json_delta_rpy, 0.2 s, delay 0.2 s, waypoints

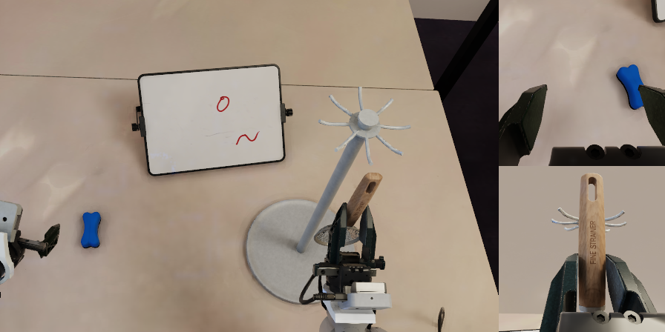R 289 -180 348, 75 0 66, -2 -100 1, 23. L 379 288 93, 81 -19 -55, -22 -98 2, 81. Camera 10 22 917, 51 -11 -85, -3 -99 11

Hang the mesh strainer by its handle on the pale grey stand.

{"right": {"position": {"x": 21.2, "y": -4.2, "z": 0.5}, "rotation": {"roll": 0.6, "pitch": 0.5, "yaw": -0.3}, "grip": 0.00}, "left": {"position": {"x": -0.2, "y": -0.8, "z": 0.6}, "rotation": {"roll": 0.1, "pitch": 0.1, "yaw": -0.3}, "grip": 1.00}}
